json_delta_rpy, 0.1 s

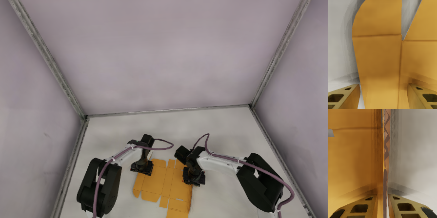R 251 -69 14, -9 1 -100, -28 -96 1, 9. L 331 176 17, 3 7 -100, -29 -95 -7, 45. Camera -41 63 884, 68 -2 -73, -7 -100 -3

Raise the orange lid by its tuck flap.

{"right": {"grip": 0.08}, "left": {"rotation": {"roll": 0.0, "pitch": -0.2, "yaw": 0.0}, "grip": 0.47}}
